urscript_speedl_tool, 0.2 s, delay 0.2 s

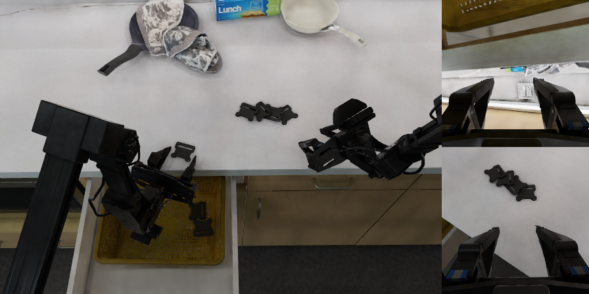R 195 778 472, -42 62 66, 84 -1 55, 58. L -111 819 451, 31 39 87, -92 -9 37, 60. Camera 845, -2 87 50, 100 2 0

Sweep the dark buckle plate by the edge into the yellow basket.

speedl(in_tool([0.000, 0.000, 0.000, 0.00, 0.00, 0.00]), a=5) # right
rq_move(29) # right
speedl(in_tool([-0.030, 0.004, -0.025, 0.05, 0.28, 0.43]), a=5) # left
rq_move(24) # left
